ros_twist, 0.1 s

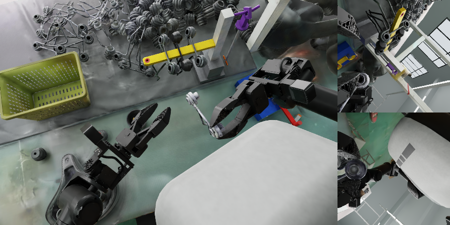R 233 -96 324, -42 91 1, 65 30 70, 41. L 358 14 256, 56 -83 -3, -56 -41 72, 67. Camera 152 58 894, 27 -9 -96, -30 -95 0

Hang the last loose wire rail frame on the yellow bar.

right_twist: {linear: {x: 0.000, y: 0.000, z: 0.000}, angular: {x: 0.00, y: 0.00, z: 0.00}}
right_gripper: {position: 0.000}
left_twist: {linear: {x: -0.117, y: -0.002, z: 0.010}, angular: {x: 0.09, y: -0.57, z: -0.32}}
left_gripper: {position: 0.068}
